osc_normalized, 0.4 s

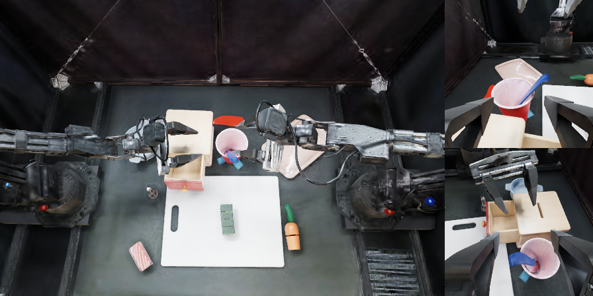R 84 -55 279, 18 85 -49, 98 -14 10, 61. L 106 58 196, 19 -94 -28, -98 -17 -7, 61. Camera -208 -20 933, 38 1 -92, 1 -100 0

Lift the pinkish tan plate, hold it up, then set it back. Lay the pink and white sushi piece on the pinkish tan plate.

[0.009, -0.220, -0.006, -0.133, -0.059, 0.078, -0.79, -0.200, 0.174, 0.000, 0.172, -0.080, -0.077, -0.99]
